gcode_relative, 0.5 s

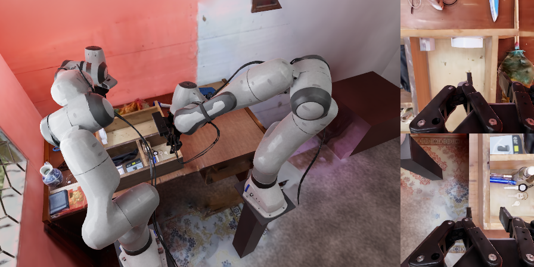R 281 36 219, 2 29 -96, 100 -9 0, 47. L 697 248 218, 1 15 -99, 100 -8 -1, 46. Camera -413 240 1094, 60 -31 -74, -46 -89 0

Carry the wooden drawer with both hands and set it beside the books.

M2
